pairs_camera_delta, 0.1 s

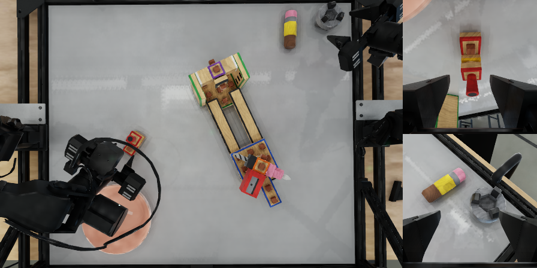R 343 -263 627, -53 -49 69, 68 -74 -1, 76. L -195 47 637, 28 -42 86, -82 -57 -2, 48. Camera 716, -1 -1 -100

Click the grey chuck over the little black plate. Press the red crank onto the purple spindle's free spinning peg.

R: position x=+7 y=-3 z=+1 rotation rx=-0.5 ry=+0.5 rz=+3.0 grip=+2 | L: position x=-3 y=+4 z=+7 rotation rx=+0.0 ry=+0.5 rz=-0.2 grip=-1
